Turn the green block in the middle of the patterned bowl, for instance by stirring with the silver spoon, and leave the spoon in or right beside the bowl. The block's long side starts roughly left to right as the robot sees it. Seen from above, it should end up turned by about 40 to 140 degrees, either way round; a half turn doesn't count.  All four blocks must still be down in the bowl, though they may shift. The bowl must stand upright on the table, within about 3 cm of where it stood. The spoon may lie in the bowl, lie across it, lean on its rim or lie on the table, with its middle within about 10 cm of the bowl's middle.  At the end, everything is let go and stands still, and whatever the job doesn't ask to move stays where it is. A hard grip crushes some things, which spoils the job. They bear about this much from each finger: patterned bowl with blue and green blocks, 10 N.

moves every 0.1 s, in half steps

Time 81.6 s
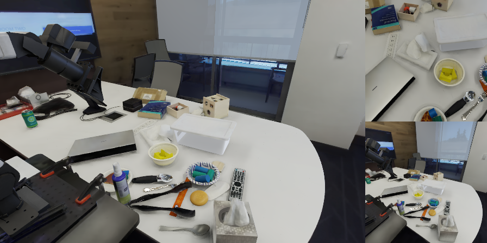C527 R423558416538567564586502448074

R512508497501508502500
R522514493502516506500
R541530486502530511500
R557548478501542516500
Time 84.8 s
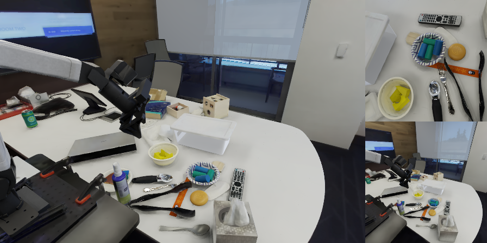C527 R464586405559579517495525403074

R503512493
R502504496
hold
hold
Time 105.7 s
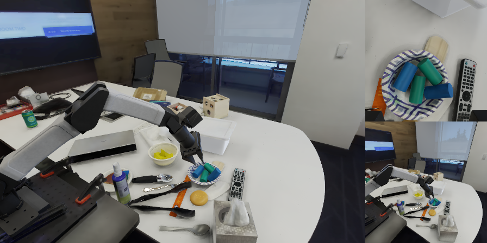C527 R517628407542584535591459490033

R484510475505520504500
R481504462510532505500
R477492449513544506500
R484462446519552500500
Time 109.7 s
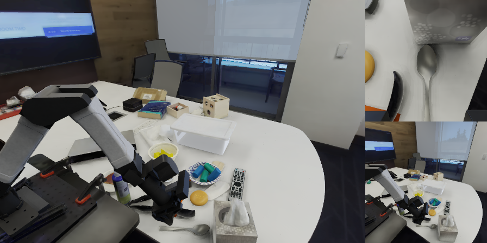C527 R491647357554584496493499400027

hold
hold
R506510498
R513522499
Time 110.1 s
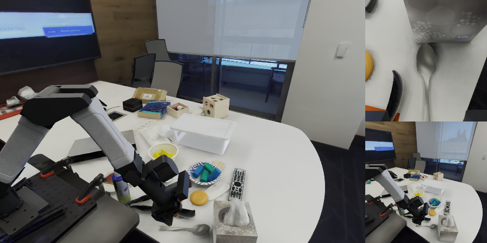C527 R490648357553585495492499400027

R524534497
R538530497
R545518500500498493500
R544510502501496490500
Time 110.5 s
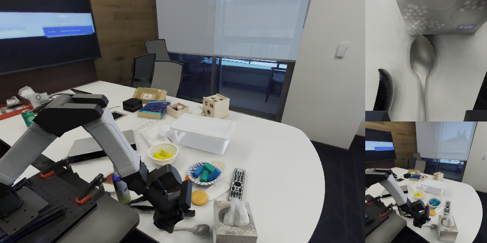C527 R491655356551586494491499400027

R541506505502496492500
R534502504500496493500
R531500504501496494500
R531500504500496493500
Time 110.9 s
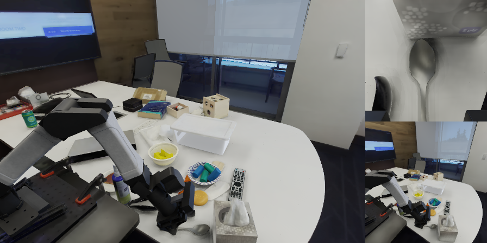C527 R494658356552585494491499400027

R533502503500496493500
R530504502501496494500
R530508502501496494500
R525508503500496496495
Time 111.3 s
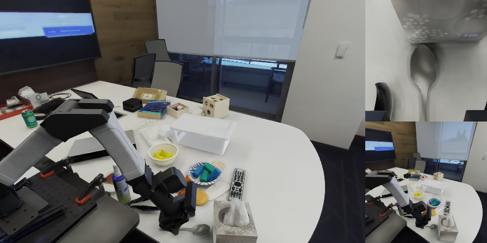C527 R495658356552585494491499400027

R521508503500496496495
R500500500500500500500
R500500500500500500506
R500498500500500500506
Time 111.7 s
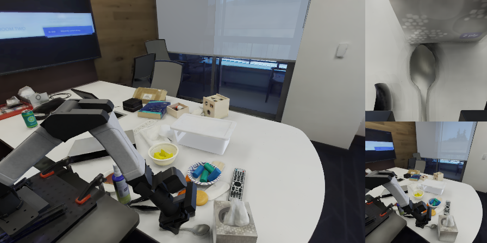C527 R495658356552585494490499400024

R498498501
R498496504
R498494504
R498492504
R498490504
R495488503
R495488503
R497488507502498499491
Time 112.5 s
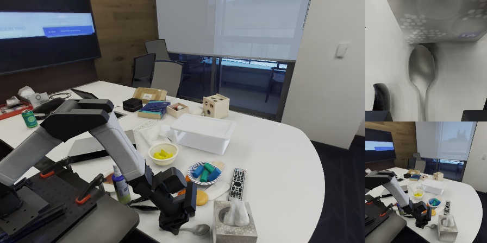C527 R495658356552585494490499401023

R497488509502498499491
R497488509500498500478
R497488507500498500488
R498488508500498500492
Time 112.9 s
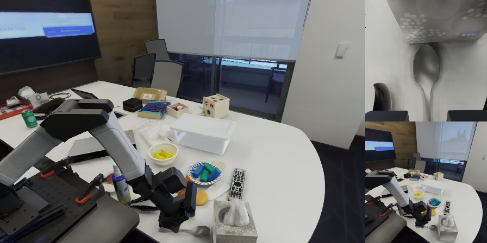C527 R495658356552585494490499401009

R498488508500498500492
R498488508500498500492
R499488506
R500488504
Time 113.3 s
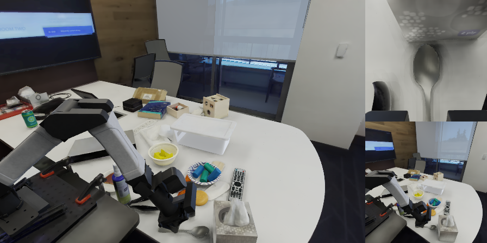C527 R494658355551586494489499401009

R503488505
R505488504
R508488505
R510488505
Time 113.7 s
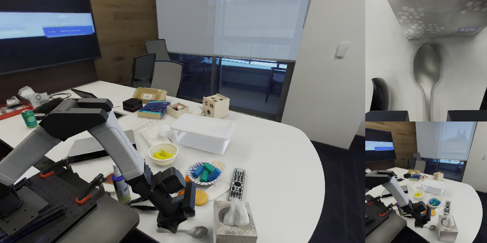C527 R493658355550586494490499401009

R510488505
R512490504
R512490504
R509492503
R508494502
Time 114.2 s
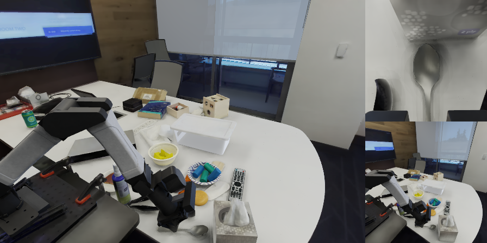C527 R494657356551586494490499401009

R508496502
R507498500
R506498501
R506498501
R506498501
R506498501
R506498501
R506498501
R504498500
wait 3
R497494499
R494486502
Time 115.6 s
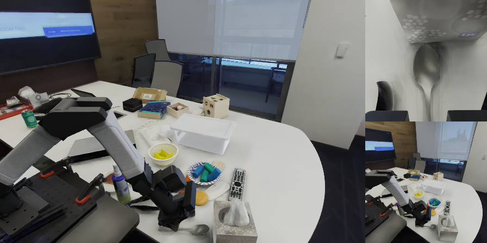C527 R495656356552585494490499401009

R484468501
R474454500
R457446504499498503492
R450446508499496506492
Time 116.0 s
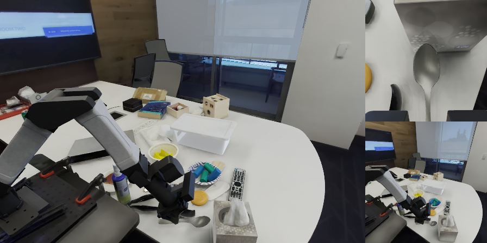C527 R495646357555583495490500400009

R455456522498486508492
R465462534498478508492
R480474553498466508492
R491480568498456508492
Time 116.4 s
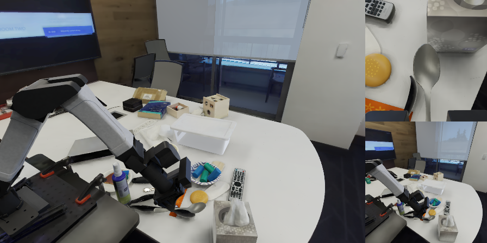C527 R492638363554584499500499400009

R500490555499464506492
R513486561501460502492
R513488565499458503492
R507494555500462504492
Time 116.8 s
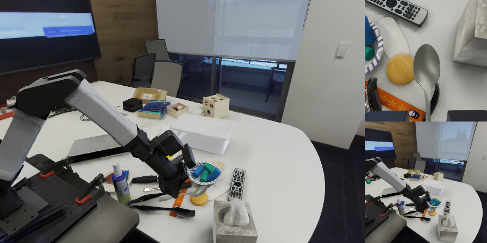C527 R496632373554583509517499402009

R509504566499462506492
R504520569498462508492
R504528566498464508492
R499544572496466512492
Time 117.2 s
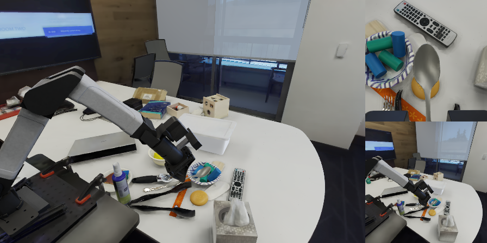C527 R501626384555581519533499406009

R496556571495466515492
R499560572494468513492
R501558575496466512492
R504556576496466512492
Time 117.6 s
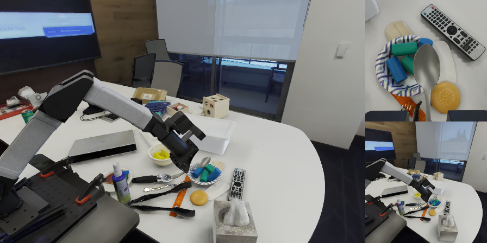C527 R505627397550582526547499412009

R505554575496468512492
R505560575495468510492
R504564576495466510492
R497566559495472510492
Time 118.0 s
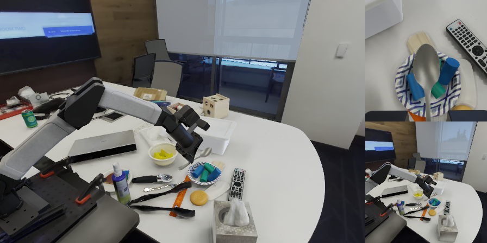C527 R509627411546582532559499419009

R493578545495476510492
R493586533496480512492
R489584516496484512492
R482592505494488513492
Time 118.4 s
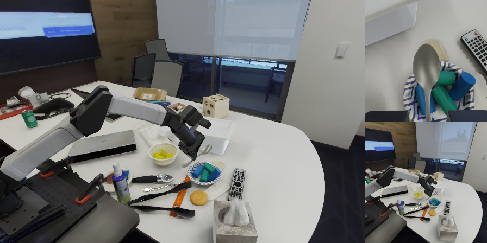C527 R512631417544582536565499424009

R480592499494492513492
R480588499493494512492
R477586498493494512492
R479582497495494510492
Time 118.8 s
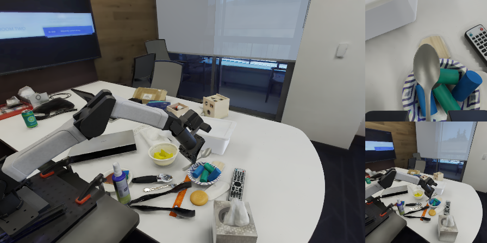C527 R512635418543583536565499424009

R481580496495494510492
R480574494495494510492
R480576494495494510492
R480576494495494510492
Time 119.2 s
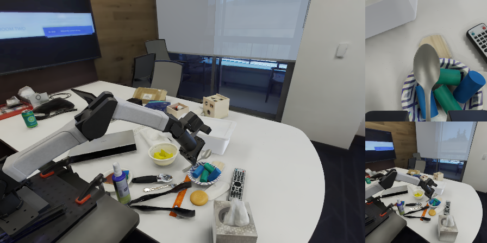C527 R512637418543583536565499424008

R479576492495494510492
R479574492495494510492
R477570493495494510492
R476568492495494510492
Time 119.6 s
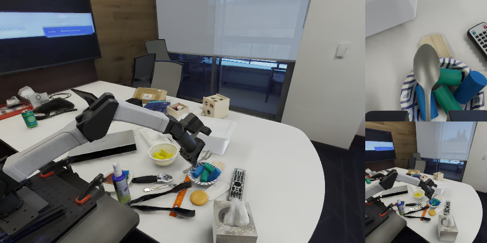C527 R512639418543583536565499424008

R476566492495494510492
R476566492495494510492
R473568491494494513492
R476562492496496512492
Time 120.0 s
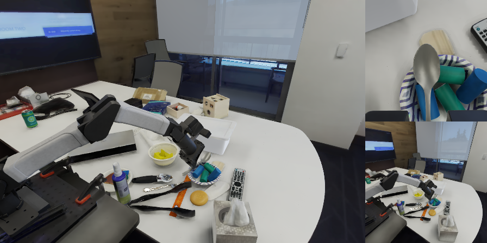C527 R511644418541584536566499425008

R482540495498498508492
R492512498
R500496500
R499496498
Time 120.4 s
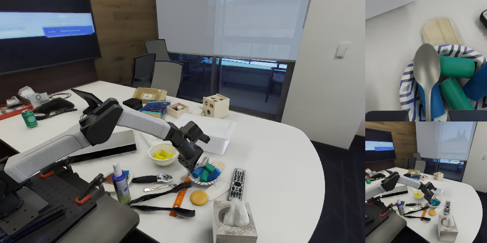C527 R509647417538585535567501426008

R499496498
R499496498
R501496497
R501496497
R502494499
R501494497
R502494499
R502494499
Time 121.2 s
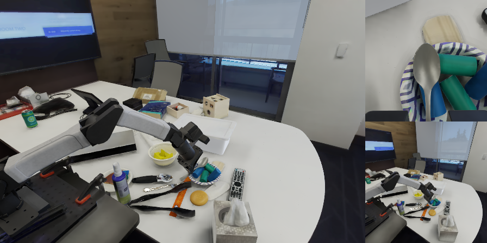C527 R509648417538586535567501426008

R504490500
R504490500
R504490500
R504490500
R504490500
R503492501
R503492501
R503490501499500498515
R504488502499500498515
R507484503501500497514
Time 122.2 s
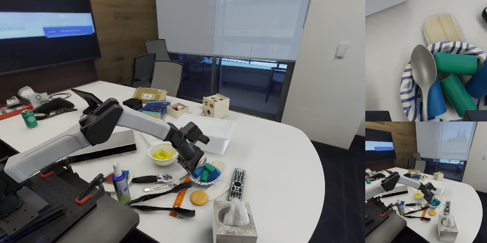C527 R508648417537586535567501426025

R510478505
R514468507503500493500
R518458510503500491500
R521446510505500490500
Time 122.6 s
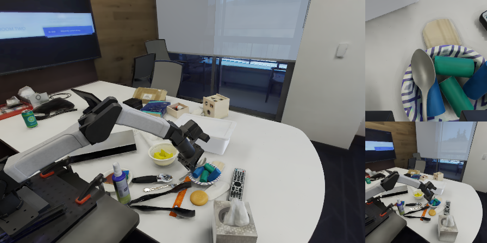C527 R509645417539585536567501426023

R521442510505500490500
R507436500503500493500
R492434491
R475428480497500502506
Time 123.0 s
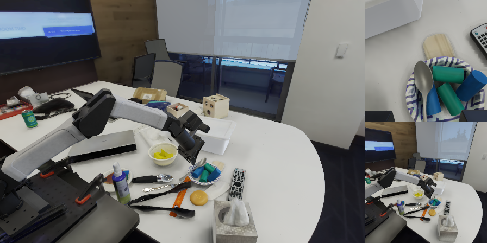C527 R510634417541583537567500426024

R469424474496500505506
R474436478496500505505
R481450481
R490478488
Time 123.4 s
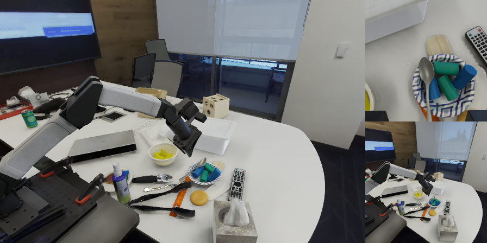C527 R506622415540584537568500426029

R492500488
R496512491
R496514491
R499512491
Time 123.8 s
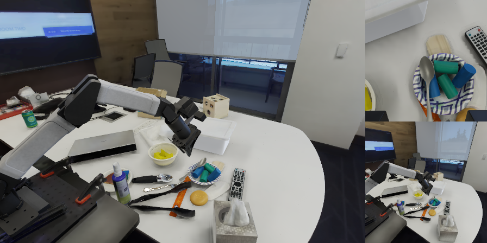C527 R505621415539584536568500426029

R499512491
R500510493
R500510493
R501508494
R501508494
R500508496
